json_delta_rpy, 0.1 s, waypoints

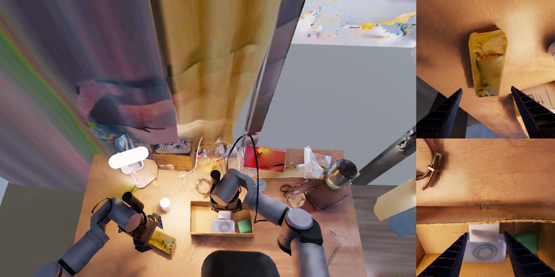R 386 -29 54, 1 -1 -100, 0 -100 1, 59. L 267 249 73, -9 -24 -97, 93 -37 0, 81. Camera 72 35 1328, 46 1 -89, 3 -100 0

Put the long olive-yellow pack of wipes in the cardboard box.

{"right": {"position": {"x": -1.9, "y": -5.9, "z": -0.8}, "rotation": {"roll": -1.4, "pitch": 0.4, "yaw": -0.5}, "grip": 0.18}, "left": {"position": {"x": -0.2, "y": -0.7, "z": 0.2}, "rotation": {"roll": 0.0, "pitch": 0.1, "yaw": -0.6}, "grip": 0.79}}
